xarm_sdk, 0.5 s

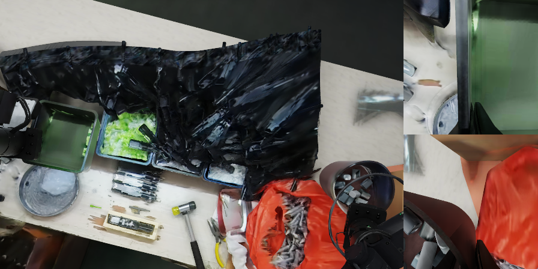R 441 -578 211, 48 -40 -78, -88 -16 -46, 13. L 453 189 120, 22 -10 -97, 8 -99 12, 3. Camera 348 -131 890, 27 -8 -96, 19 -97 13
right.set_servo_cartesian([440.5, -578.1, 210.8, -149.7, -25.4, -93.5])
right.set_gripper_position(117)
left.set_servo_cartesian([452.7, 189.0, 119.5, 172.7, -12.2, 6.1])
left.set_gripper_position(27)

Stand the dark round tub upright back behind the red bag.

right.set_servo_cartesian([444.1, -580.5, 218.9, -148.1, -24.8, -94.2])
right.set_gripper_position(70)
left.set_servo_cartesian([459.8, 198.7, 131.8, 173.3, -13.8, 7.7])
left.set_gripper_position(0)
